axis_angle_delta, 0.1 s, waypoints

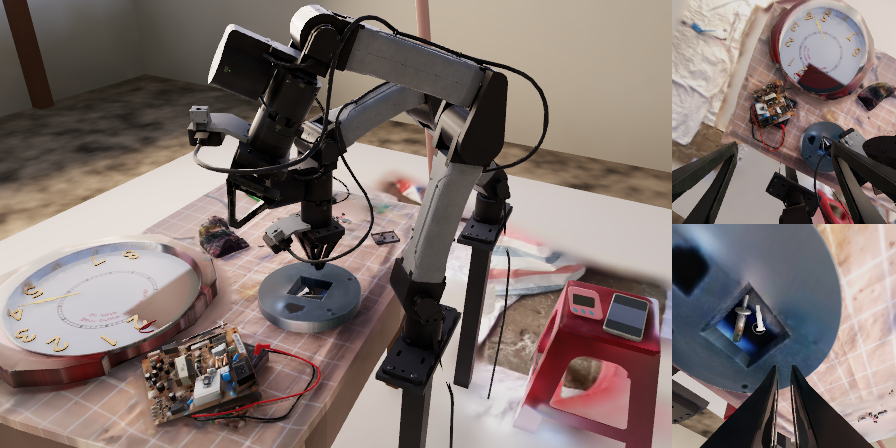R 241 158 49, 1 2 -100, 86 -52 0, 16. L 222 394 296, 41 20 -89, 47 -88 2, 98. Camera -200 939 644, 39 -77 -50, -89 -45 -1

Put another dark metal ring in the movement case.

right position: 1.1 -2.3 2.1; rotation: 0.50 -0.21 0.84 5.1; gripper: 1.5
left position: 0.0 0.0 0.0
